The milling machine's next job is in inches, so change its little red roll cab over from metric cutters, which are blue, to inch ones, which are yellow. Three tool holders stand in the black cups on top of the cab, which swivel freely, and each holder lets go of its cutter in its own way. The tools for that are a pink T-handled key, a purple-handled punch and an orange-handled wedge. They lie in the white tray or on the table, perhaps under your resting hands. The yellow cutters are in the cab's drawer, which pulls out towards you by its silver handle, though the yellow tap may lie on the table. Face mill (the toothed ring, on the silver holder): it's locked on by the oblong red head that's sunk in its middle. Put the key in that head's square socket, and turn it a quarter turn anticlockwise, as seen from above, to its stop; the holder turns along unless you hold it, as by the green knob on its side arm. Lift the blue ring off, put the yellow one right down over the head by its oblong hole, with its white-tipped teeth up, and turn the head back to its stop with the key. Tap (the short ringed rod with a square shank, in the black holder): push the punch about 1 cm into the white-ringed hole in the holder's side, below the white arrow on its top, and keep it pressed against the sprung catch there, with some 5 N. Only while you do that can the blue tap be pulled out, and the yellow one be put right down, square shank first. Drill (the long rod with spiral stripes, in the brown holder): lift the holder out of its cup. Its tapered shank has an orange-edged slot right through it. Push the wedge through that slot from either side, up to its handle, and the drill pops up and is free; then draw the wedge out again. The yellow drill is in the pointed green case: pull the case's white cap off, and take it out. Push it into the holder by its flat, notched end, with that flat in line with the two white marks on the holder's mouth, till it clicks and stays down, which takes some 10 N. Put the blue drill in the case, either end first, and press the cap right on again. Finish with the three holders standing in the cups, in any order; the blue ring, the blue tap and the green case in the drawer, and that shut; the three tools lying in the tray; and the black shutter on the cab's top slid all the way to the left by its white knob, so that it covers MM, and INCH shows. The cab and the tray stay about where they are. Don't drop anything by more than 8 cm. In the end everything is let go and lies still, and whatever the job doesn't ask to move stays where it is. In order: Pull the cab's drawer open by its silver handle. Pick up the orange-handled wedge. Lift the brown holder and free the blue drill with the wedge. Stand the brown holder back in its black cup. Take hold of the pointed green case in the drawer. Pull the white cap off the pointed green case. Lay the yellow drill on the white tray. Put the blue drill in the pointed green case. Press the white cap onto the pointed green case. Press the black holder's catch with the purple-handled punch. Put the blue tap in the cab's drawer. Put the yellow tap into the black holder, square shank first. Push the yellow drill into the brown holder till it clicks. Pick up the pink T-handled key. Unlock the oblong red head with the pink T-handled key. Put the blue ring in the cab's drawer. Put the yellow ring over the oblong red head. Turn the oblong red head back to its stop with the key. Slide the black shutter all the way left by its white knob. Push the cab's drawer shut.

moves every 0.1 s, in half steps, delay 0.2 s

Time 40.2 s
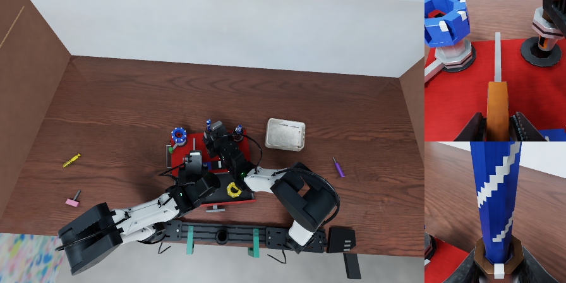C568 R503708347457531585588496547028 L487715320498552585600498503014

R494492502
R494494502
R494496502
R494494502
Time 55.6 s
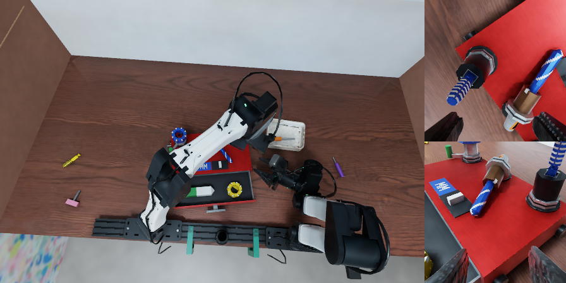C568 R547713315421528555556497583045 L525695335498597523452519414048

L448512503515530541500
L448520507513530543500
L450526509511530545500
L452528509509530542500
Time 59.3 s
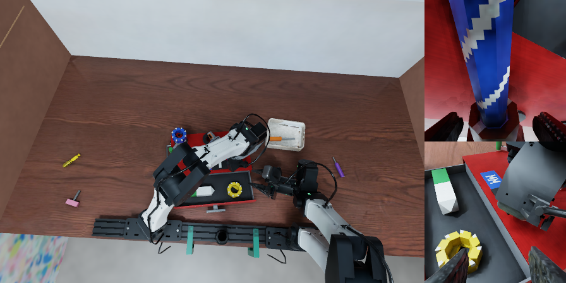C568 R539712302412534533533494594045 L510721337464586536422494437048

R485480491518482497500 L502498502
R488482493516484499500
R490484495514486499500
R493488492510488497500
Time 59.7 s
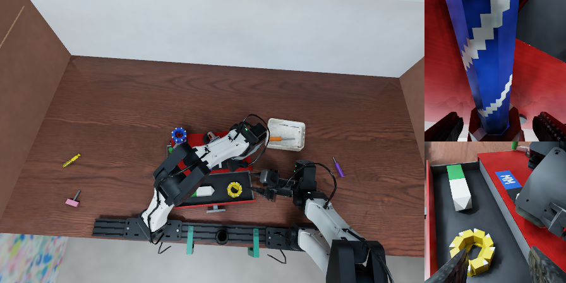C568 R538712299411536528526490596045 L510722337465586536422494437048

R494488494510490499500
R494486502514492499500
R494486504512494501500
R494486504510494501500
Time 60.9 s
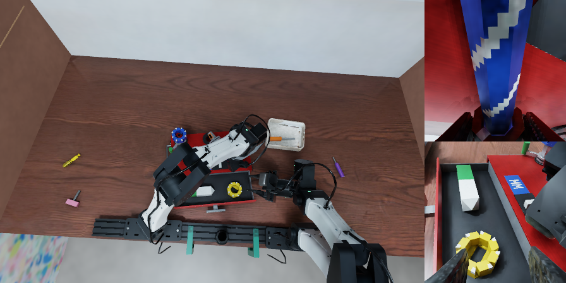C568 R537711297410536525521485597045 L511722337465586537422495437029

hold
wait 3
L504470506504496494490
L511442509505494486490
L509430509505490482490
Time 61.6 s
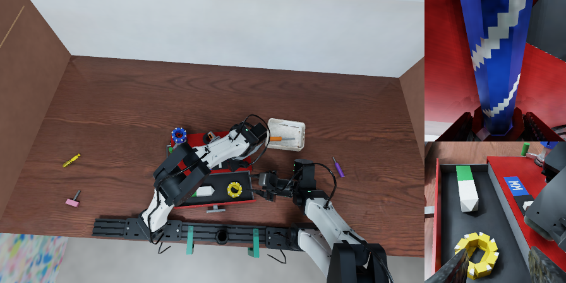C568 R537710298410536525520485597045 L511722337465586537422495437029

L511418509506486476490
L505428510508482471490
L497442510508476467490
L495454512507472461490
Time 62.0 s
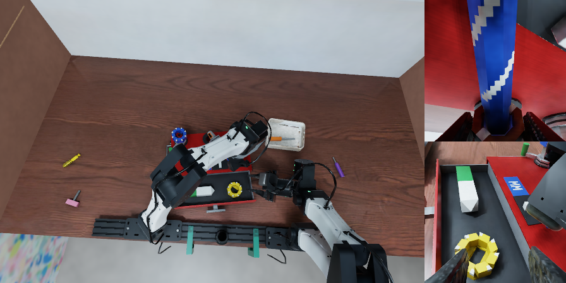C568 R537710298410535525521485597045 L511715336467588535424498435029

L493464509507468457490
L494472504507468453490
L496474502507466453490
L498474502505466452490
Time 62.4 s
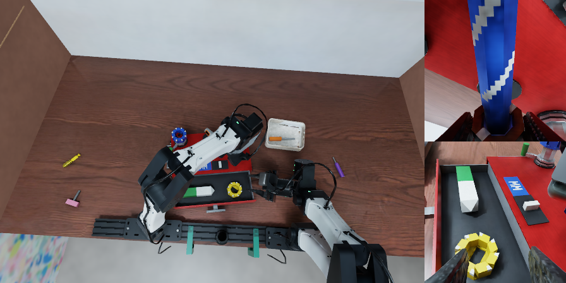C568 R537710298410535525521485597045 L509711337478591536434513426029

L498474504505466452490
L498474504505466452490
L500474504505468452490
L500472504505468452490
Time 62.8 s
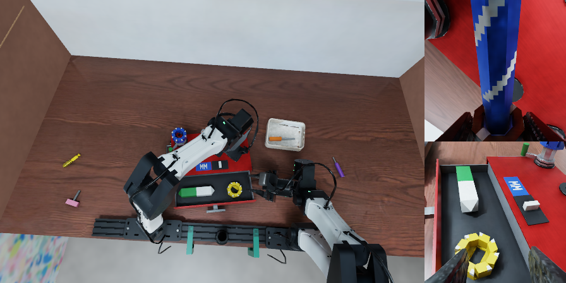C568 R537710298410535525521485597045 L508709338492592537450529418029

L500472504505468452490
L500472504505468450490
L502474504505468450490
L502474504503468450490
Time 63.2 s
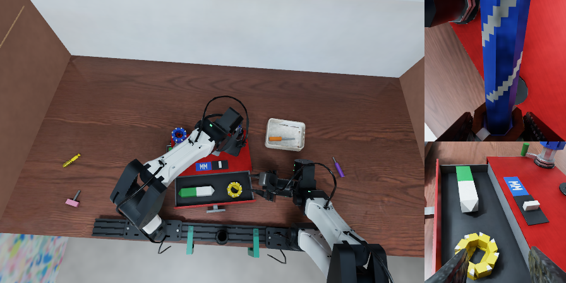C568 R537710298410535525521485597045 L507707339505591541470541414029

L502472504503468450490
L502472504503470450490
L502470504503470450490
L502472504503470450490
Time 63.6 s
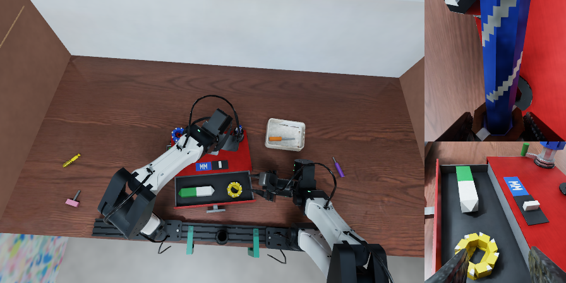C568 R537710298410535525521485597045 L506706340517587547493548413029

L502472504503470450490
L502472504503470450490
L502472506503470448490
L502472506503470448490
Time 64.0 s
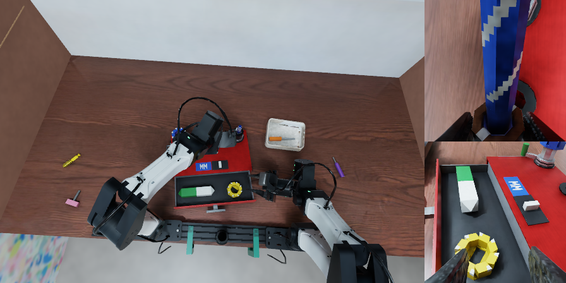C568 R537710298410535525521485597045 L505704341528580553517551415029

L500472506503470450490
L498472506503470452490
L495472510505468452490
L493472512507468451490
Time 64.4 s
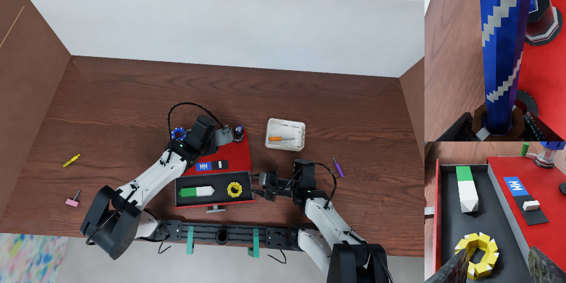C568 R537710298410535525521485597045 L505703342535571561540548422029

L491472513507466453490
L495474508505468454490
L496474506505470452490
L496482506503470454490
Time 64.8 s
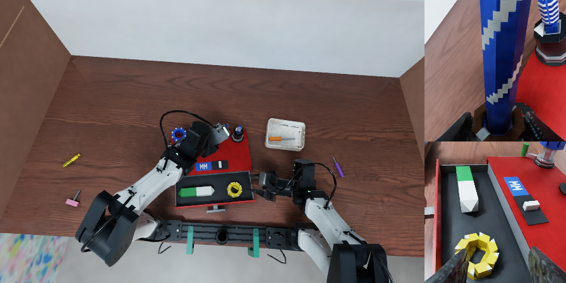C568 R537710298410535525521485597045 L504702343540560570561540431029

L497490508501470454490
L495496510501468456490
L497504510499468456490
L497510508499470456490
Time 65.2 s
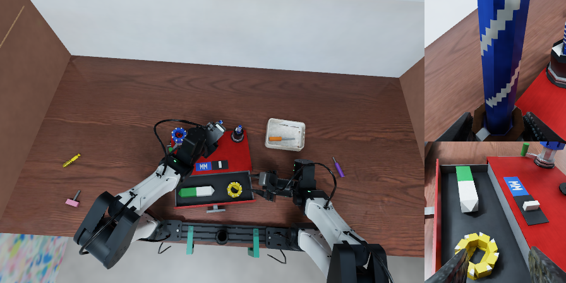C568 R537710298410535525521485597045 L503701344540548578578527443029

L495514508499470456490
L495514508499470460490
L495514508500470462490
L494516506500478472490
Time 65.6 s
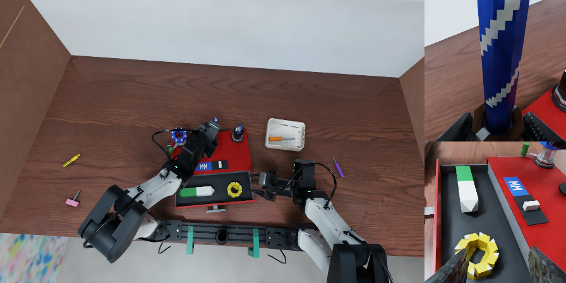C568 R537710298410535525521485597045 L503703346537538585589511456029

L492516507501484482490
L494516506501490488490
L500512504501494492490
L504506504503498492490
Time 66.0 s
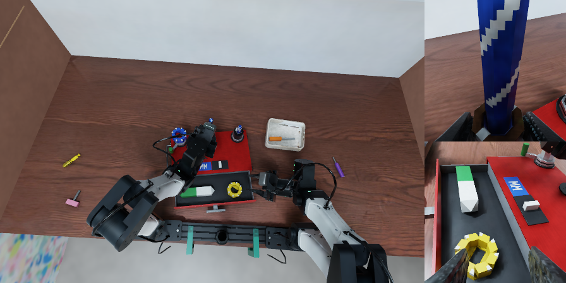C568 R537710298410535525521485597045 L501706347532533589594502465029

L506500504505498492490
L506498504504500494490
L504500502
L506496502
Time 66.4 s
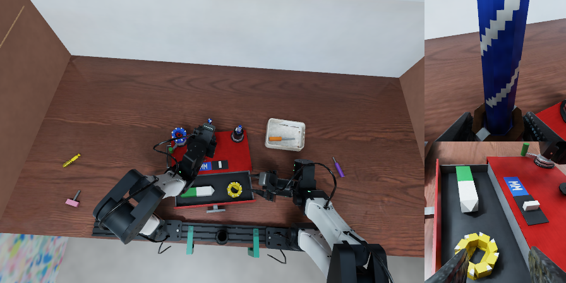C568 R537710298410535525521485597045 L501707347532531590594500467029

L506496502
L506496502
L504496502
L504496502
L504498502
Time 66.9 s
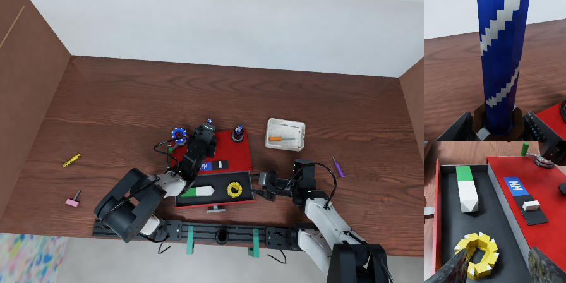C568 R537710298410535525521485597045 L501707347532530590594500467029

L504498502
L504498500
L504496500
L504496500
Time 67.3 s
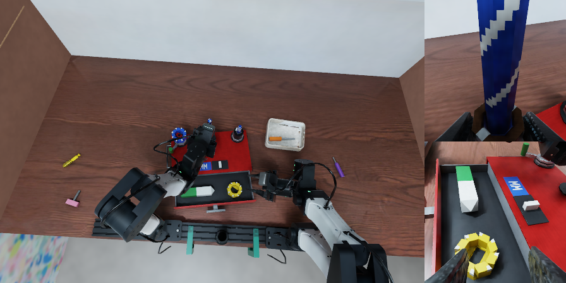C568 R537710298410536525521485597045 L501707347532530590594499467029

L504496502
L502496502
L502496502
L502496502
L500502502
L498508502500504498490
L498512502
L496520498500504500490
L494522498
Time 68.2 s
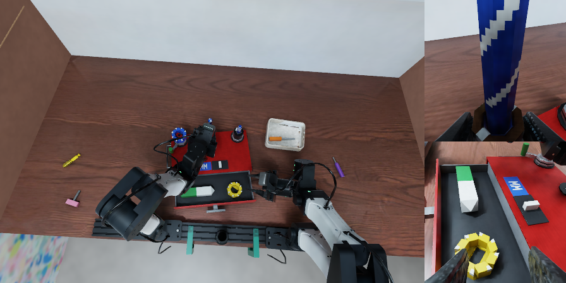C568 R537710298410536525521485597045 L503706347534529590594498465029

L490528497498500502490
L488532495
L488528497
L488528497
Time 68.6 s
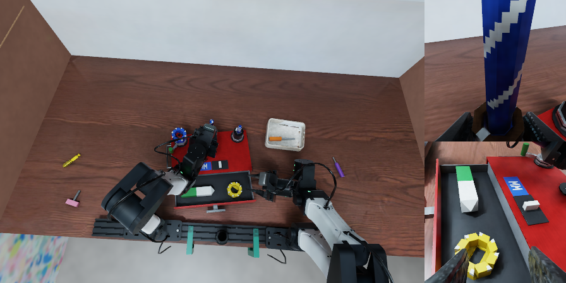C568 R537710298410536525521485597045 L504708348536526590593497464029

L488522497498500504490
L486518497
L486520495
L486520495
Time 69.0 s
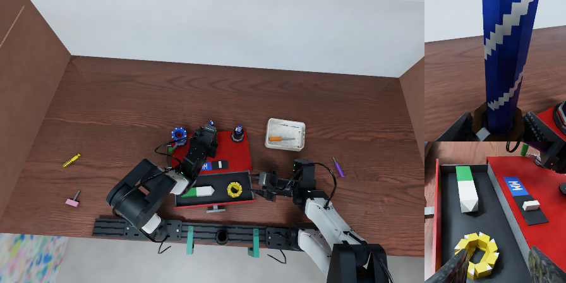C568 R537710298410536525521485597045 L504708348536525590593496463029

L486520497496498504490
L486518497496498506490
L488518497496498506490
L490516497496498506490
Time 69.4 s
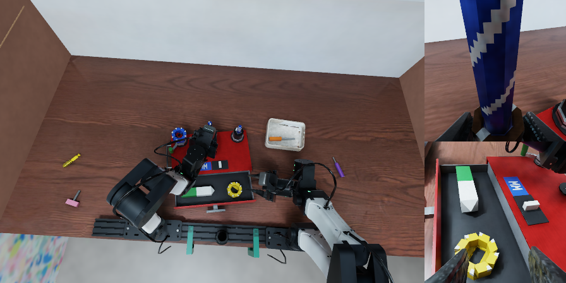C568 R537710298410536525521485597045 L504708348537524590593496463029

L492516497496498504490
L492516497496498504490
L492516497
L494514496
